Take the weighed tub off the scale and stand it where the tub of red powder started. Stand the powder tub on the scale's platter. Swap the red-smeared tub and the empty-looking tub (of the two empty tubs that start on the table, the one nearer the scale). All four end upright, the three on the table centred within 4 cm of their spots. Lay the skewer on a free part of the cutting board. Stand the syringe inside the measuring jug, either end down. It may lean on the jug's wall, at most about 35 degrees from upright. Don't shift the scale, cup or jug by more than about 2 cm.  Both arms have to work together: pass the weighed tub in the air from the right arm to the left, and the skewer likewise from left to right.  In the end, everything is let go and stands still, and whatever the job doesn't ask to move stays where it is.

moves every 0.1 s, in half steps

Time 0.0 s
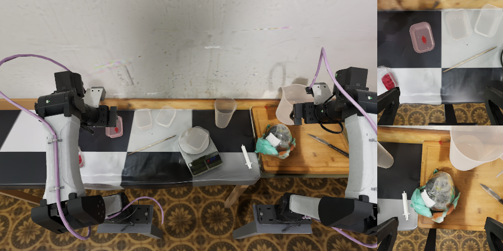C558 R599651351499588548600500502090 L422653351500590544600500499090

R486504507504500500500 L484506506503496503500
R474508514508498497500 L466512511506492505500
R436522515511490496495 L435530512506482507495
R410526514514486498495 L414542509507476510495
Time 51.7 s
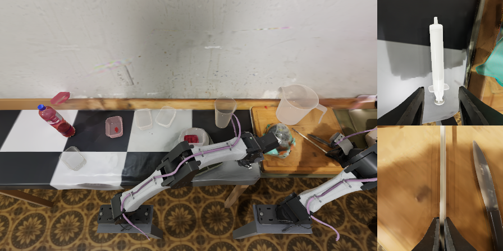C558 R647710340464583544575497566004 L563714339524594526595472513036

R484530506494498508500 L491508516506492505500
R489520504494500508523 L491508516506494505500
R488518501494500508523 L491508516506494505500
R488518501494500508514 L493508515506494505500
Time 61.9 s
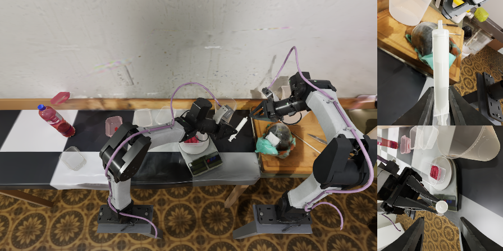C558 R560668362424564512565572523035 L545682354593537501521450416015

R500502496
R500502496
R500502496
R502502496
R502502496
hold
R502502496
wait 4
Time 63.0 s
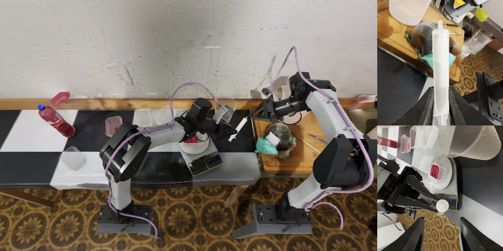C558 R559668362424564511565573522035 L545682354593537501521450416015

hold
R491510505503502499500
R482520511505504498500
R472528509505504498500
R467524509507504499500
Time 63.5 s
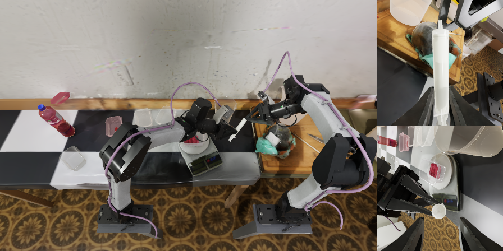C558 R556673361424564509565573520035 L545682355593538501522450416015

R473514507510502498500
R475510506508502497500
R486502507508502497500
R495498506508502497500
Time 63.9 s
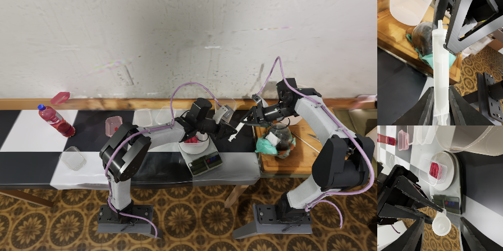C558 R552675360424564509564574521035 L545682355593538501522450416015

R501494507508502497495
R504492506508502497495
R502492505508502497491
R502492505508502497491
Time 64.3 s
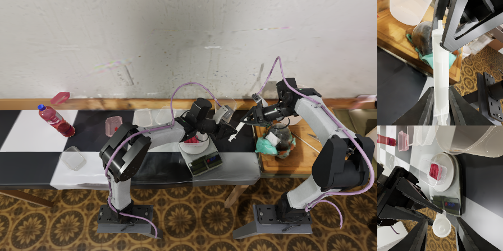C558 R552675361424564510565573521026 L545682355593538501522450416015

R503494503505502498491
R501496503503502499491
R502500501501500498491
R498498499502500501492
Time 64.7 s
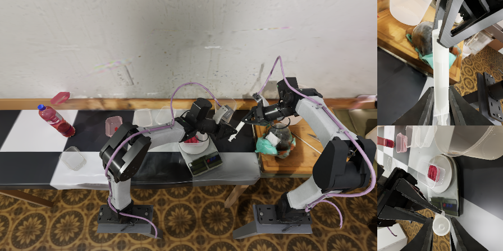C558 R553675361425565512566572522016 L545682355593538501522450416015

R498498499501500503493
R498498499501500503495
R498498499499500502495
R498498499499498502506
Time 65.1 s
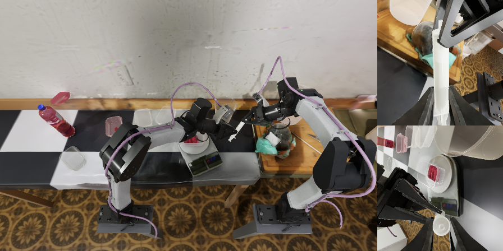C558 R553675361425565512566572522015 L545682355593538501522450416015

hold
hold
hold
hold
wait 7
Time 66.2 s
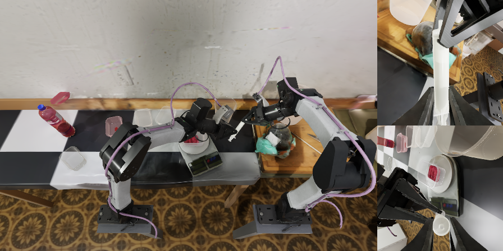C558 R553675361425565512566572522015 L545682355593538501522450416015

hold
hold
hold
hold
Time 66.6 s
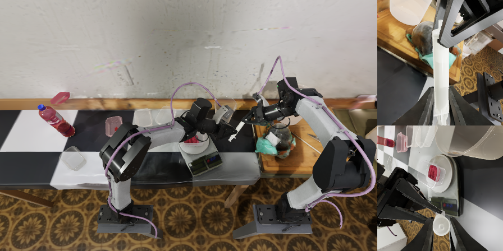C558 R553675361425565511566572522015 L545682355593538501522449416015

L500500500500502500523
L500500500500500500523
L500500500500500500514
R504506500
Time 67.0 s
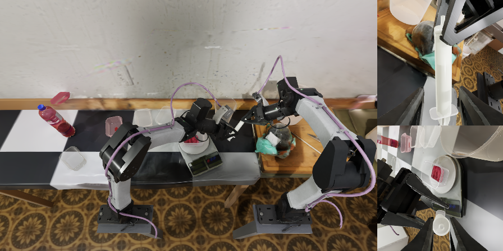C558 R552674361423563511564573523015 L545682354593538501522449417037

R504508500
R504508500
R504508500 L476506495497502507500
R504508500 L451514491494502513500
R504508500 L409524507494492528500
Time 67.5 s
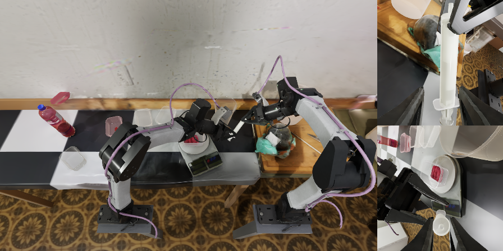C558 R552674361424564511564573523015 L542684355591542501524448418037

R504506500 L374524521496484538500
R505490489491504496500 L351536546498472556500
R507476479483506494500 L346546564500464568500
R525446494487516485500 L344556576501458580500
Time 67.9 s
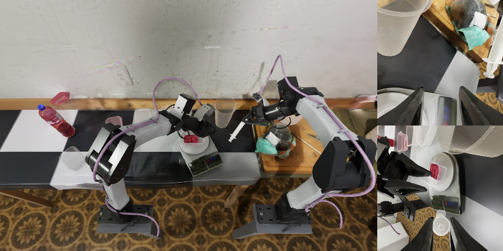C558 R553673361426566510567572520015 L521691363576563512549455426037

R543420513492524479500 L344552582502456582500
R580408541502544466500 L342550586503456585500
R618410559507562457500 L338562584497454589500
R645438562505578450500 L342572582493456587500
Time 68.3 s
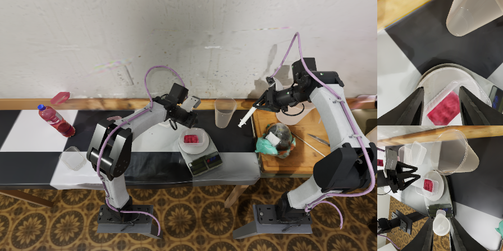C558 R564657369440575528580560509015 L500697378543586527578480441037

R657458561503586444500 L346568577493458583500
R658476554502590444500 L366556566494464570496
R661474556504592443500 L385542559496470557500
R663474557507592442500 L416526543498478543500
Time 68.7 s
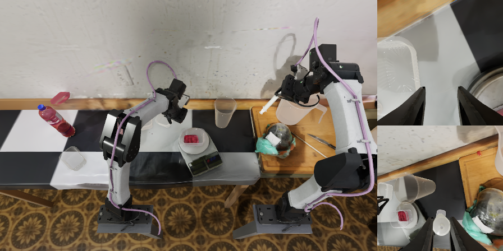C558 R585651376478585547590537475015 L484707389510595529589504456034

R666474560508594440500 L439516533499484530500
R666474560508592440500 L459504517500490520500
R667468559510592439500 L474498508499494513500
R660462564516588441500 L480494504500496509500
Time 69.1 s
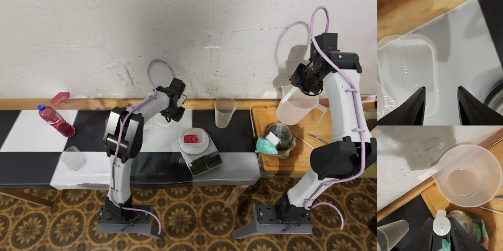C558 R605648386521584549580514441015 L479709392501596529590512459034

R654456566519584445500 L485496504499496506500
R635474562516570455500 L485496504499496506500
R615492552515558463500 L486496502499496506500
R580510521505540474500 L488498503
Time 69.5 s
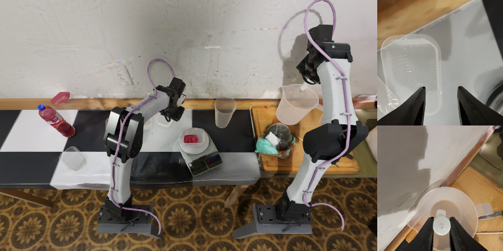C558 R621648396551575542561504421015 L478708392499596529590514460034

R551512504504526482500 L493500501
R534496498506516487500 L496500500
R526492496507512490500
R523480497509510491500
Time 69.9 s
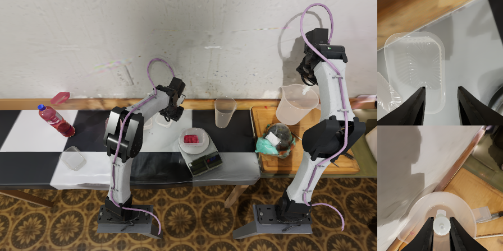C558 R624651397555574539557500418015 L477708392497596528591515460034

R521478497509510491500
R520478496508510493500
R520478496508510493500
R517480497507508494500
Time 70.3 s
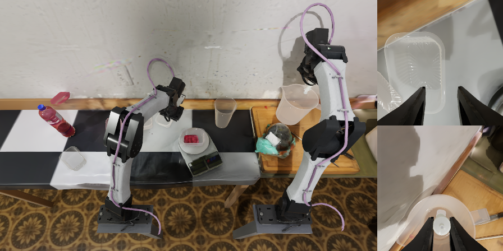C558 R625651397557573538555500417015 L477708392497596529591515461034

R512482497507504494500
R505486498503502497500
R501488498
R499492497
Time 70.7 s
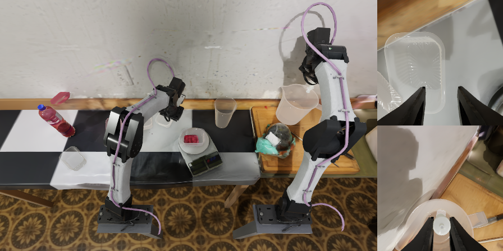C558 R627649397559571539554501416015 L477708392497596529591515461034

R497494497
R497498497
R497500497
R497498497
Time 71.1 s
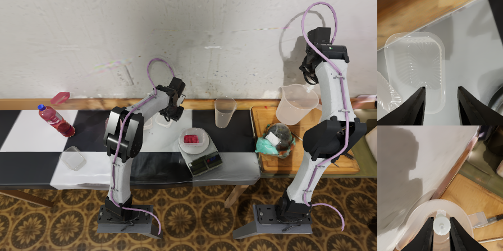C558 R627649397559571538554501416015 L477708392497596529591515461034

hold
hold
hold
hold
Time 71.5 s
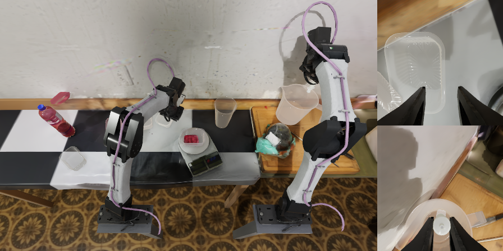C558 R627649397559571538554501416015 L477708392497596529591515461034

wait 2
R495518506501498507500
R491536509502498514500 L502502501
R495568511497498521500
R504596511493498525500
R509610515491498524500
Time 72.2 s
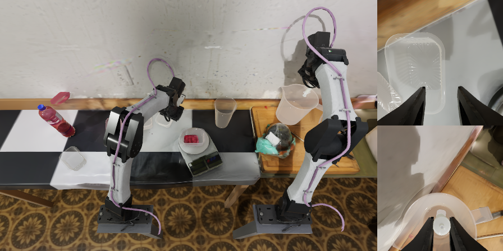C558 R627657396554576536554502416015 L477708392497596529591515461034

R509614519491498524500
R505612522490498522500
R506618525490498522500
R505622522486498520500 L502516510501500498500
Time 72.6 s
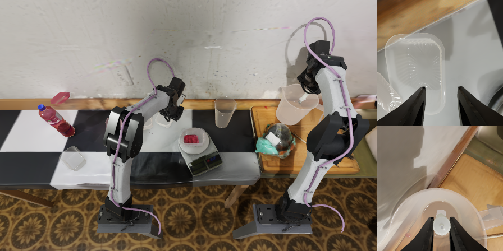C558 R629668397547582534553504416015 L477708393497596529591515461034

R504626520482498520500 L503530521504500495500
R502612519483498518500 L500546520503500497500
R501600516485498518500 L494558513
R505588513486500516500 L490560498497500501500
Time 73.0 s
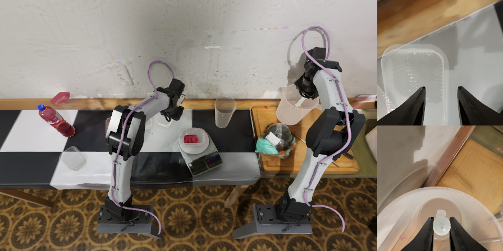C558 R630678399541586529553503415015 L477713396498595532591515462034

R508582512487500514500 L488560488492500503500
R504568511489500510500 L492542488494502504495
R502554510492498507500 L494526489495502502495
R498540510495498506500 L496516489496502500491
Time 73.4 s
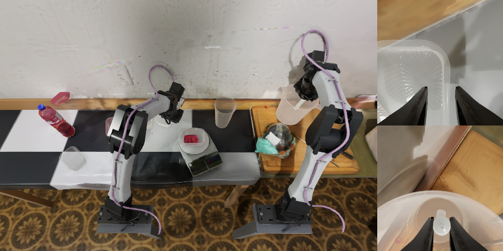C558 R631684399539588526553502415015 L476718396497595530591515462027

R498536508495498506500 L496514489496502500491
R498536508495498506500 L494514489496502500491
R499536506496498505500 L494514489495502502491
R500534504494500504500 L496512489497502503491
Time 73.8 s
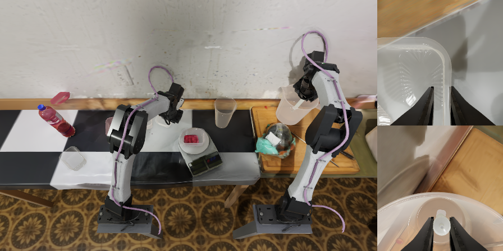C558 R631685400537589526553503415015 L476719395497595530592515463013

R499524502 L499508493497502501493
R500516500 L499506493497502501495
R498504499 L500504496499502502495
R501496498 L500500500500502500495
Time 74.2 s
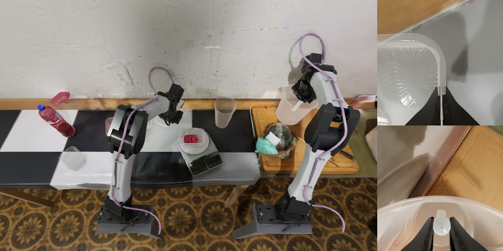C558 R631689400536590524553502415015 L476720394498596529591514462001

R501494498
R501494498
R501496498
L497490492497500503506
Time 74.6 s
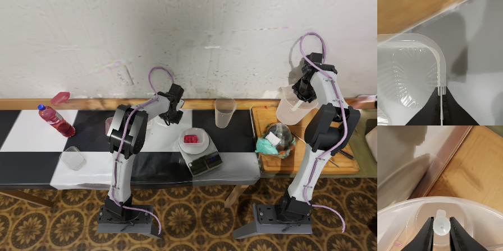C558 R631688400536590525553502415015 L476720394498596529591514461001

L493480486494500504500
L496460489495498502500
L499438497499498502500
L503432503
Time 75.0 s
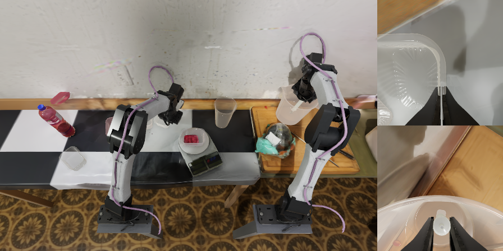C558 R631688400536590524553502415015 L475718393496597525591514460001

L505428513508498497500
L505438513509500495500
L504448511508500497500
L504450511511498496500
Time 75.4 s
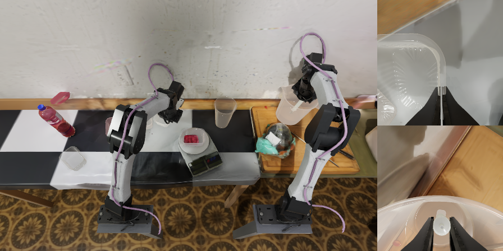C558 R631688400536590524553502415015 L475716393495597524591514460001

L505448513511498496500
L507448514511498496500
L507450514511498496500
L507454514511498496500
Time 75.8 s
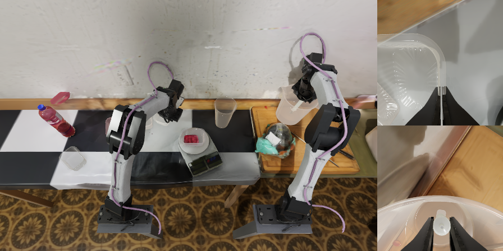C558 R631688400536590524553502415015 L476713394496597526591514460001

L504466511508500497500
L501486503
L500502500
L499510497
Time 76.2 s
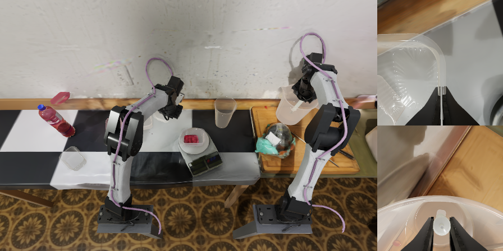C558 R631688400536590524553502415015 L476709395498596529591514461001

L498510499
L500508500
L500508500
L500508500
L500508500
L500508500
L500508500
L500508500
L500508500
L500508500
L500508500
L500506500
hold
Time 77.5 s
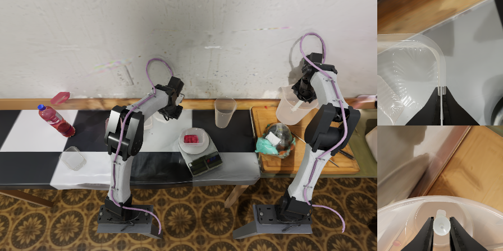C558 R631688400536590524553502415015 L476710394497596528591514461001

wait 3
R499504502 L497484497
R499510502503500499500 L495468491497500501500
R499514502 L483442484503502499500
R499516502 L471420476509502495500
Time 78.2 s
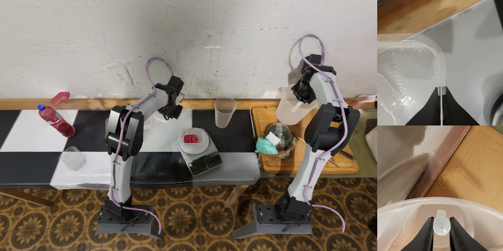C558 R631690400536590524553501415015 L476708394497596528591514461001

R497508501 L436430438508502497500
R499504502502500501500 L406444402505502498500
L391470382
L394488381
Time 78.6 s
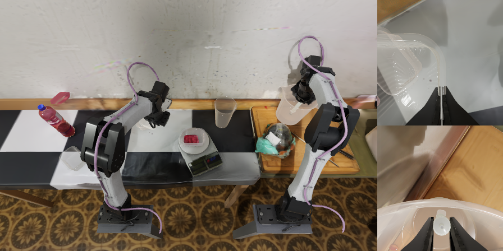C558 R631691400537590524553501415015 L462702380495596528591515463001

R498500499502498501514 L401498395506504496500
L406500407511502494500
R498500499502498501509 L424520426511500494500
R498496499 L439540437511500494500
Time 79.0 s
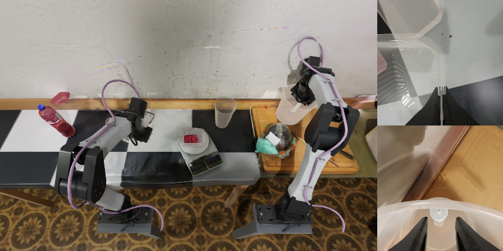C558 R631692400537590524553501415028 L443705361494595529593517467001

R497492501 L468554464507504494500
R497492501 L490558482504506495500
R497492501 L505544502507508494500
R497494501 L510540507505506494500
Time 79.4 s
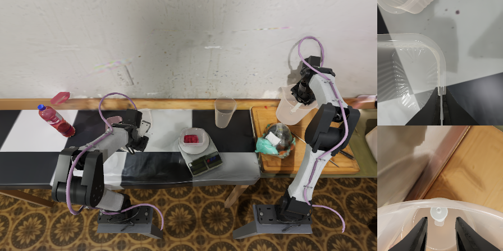C558 R631691400537590525553502415028 L440714357494595530593517467001

R496498500 L508538497502504496500
L504538491497504497500
L505526489
L506516492
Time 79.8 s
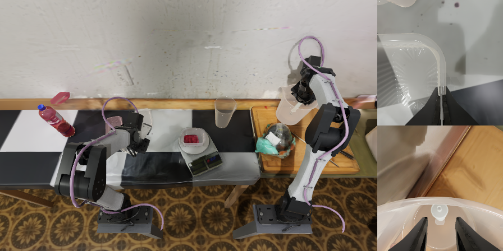C558 R631691400536590525553502415028 L440719357494596529593516466001

L506506492
L506504492
L505506489
L505506489
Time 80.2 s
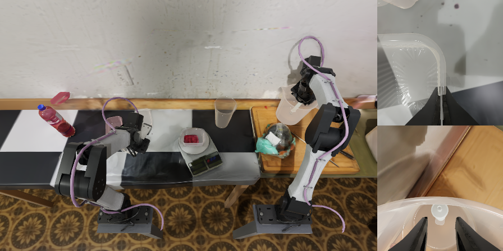C558 R631691400536590525553502415028 L440719357494596529593516466001

L504504491
L502500495
hold
hold
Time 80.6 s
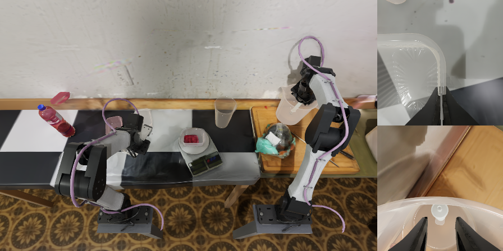C558 R631691400536590525553502415028 L440720356495596528592515465001

hold
hold
hold
hold
